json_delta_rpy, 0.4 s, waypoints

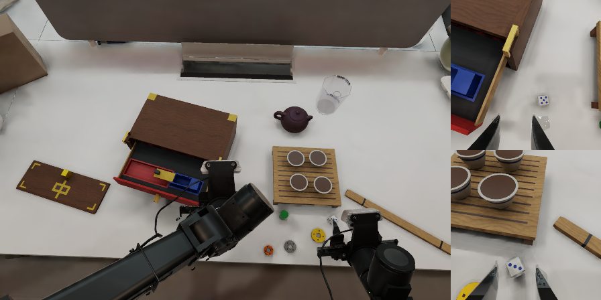R 310 -279 48, 81 11 -58, 15 -99 2, 34. L 342 9 115, 57 3 -82, 8 -100 2, 26. Camera 154 -3 750, 44 2 -90, 5 -100 0

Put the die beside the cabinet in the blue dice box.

{"right": {"position": {"x": -6.0, "y": -8.5, "z": 15.6}, "rotation": {"roll": -0.8, "pitch": 12.9, "yaw": 27.8}, "grip": 0.39}, "left": {"position": {"x": 7.0, "y": -43.9, "z": -47.3}, "rotation": {"roll": 1.1, "pitch": 2.6, "yaw": 7.2}}}
